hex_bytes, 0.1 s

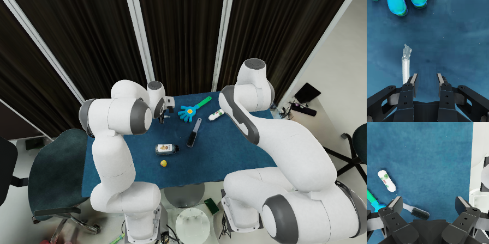R 236 845 528, 1 100 -1, 10 -1 -100, 85. L -155 1111 672, -1 100 1, 12 1 -99, 30. Camera 1155, -2 86 51, 100 2 0

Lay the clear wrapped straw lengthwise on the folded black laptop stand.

80080080080080080000378879F8007FC808816A6F
